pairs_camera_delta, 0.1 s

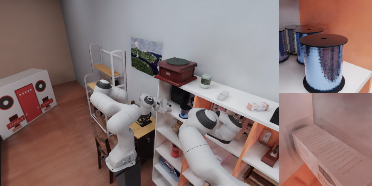R 786 261 1132, 90 39 20, 41 -90 -11, 62. L 274 136 1394, 93 37 1, -17 46 -87, 77. Camera 842, 0 -88 -47

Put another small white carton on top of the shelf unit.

R: position x=-7 y=-2 z=-13 rotation rx=+1.9 ry=+1.4 rz=-2.6 grip=-2 | L: position x=+0 y=+0 z=+0 grip=+1
